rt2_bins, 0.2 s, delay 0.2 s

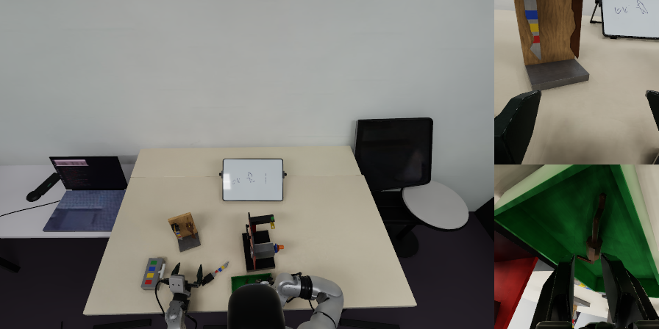R 215 -15 27, 43 31 -85, -84 47 -26, 22. L 290 230 58, 98 -17 -9, -16 -98 8, 82. Camera -55 12 1009, 67 -2 -75, -5 -100 -2

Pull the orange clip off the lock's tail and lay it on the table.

0 134 105 138 149 150 87 188 128 128 128 128 128 128 0
